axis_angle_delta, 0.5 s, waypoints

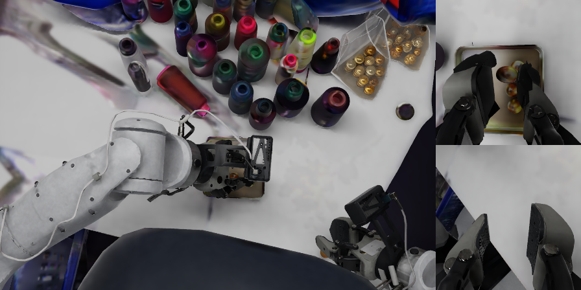R 231 -178 87, 21 72 -66, 59 -63 -50, 34. L 310 -22 83, 14 -66 -74, -99 -14 -6, 17. Camera 186 2 1021, 17 4 -98, 20 -98 0

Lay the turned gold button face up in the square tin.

right position: -2.5 -1.6 -3.6; rotation: -0.87 -0.39 0.29 31.9; gripper: 3.4
left position: 3.5 0.1 -2.7; rotation: 0.97 0.25 0.06 28.9; gripper: 0.2
